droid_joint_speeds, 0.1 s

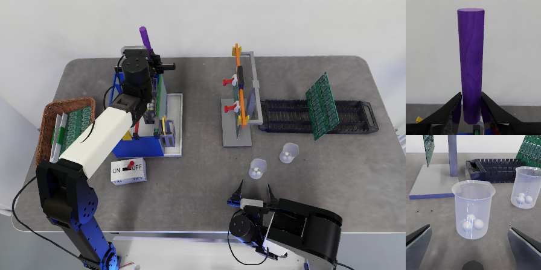R joints 66 112 15 65 72 31, 253 -141 48, 97 -14 -19, -14 -99 0, 78. L joints -16 106 89 8 -19 -3, 571 203 313, 98 6 -18, 6 -100 0, 18. Camera -7 5 870, 47 4 -88, 4 -100 -2

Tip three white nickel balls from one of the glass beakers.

[0.00, 0.00, 0.00, 0.00, 0.00, 0.00, 0.15, 0.08, 0.06, 0.05, 0.02, 0.07, 0.01, 1.00]
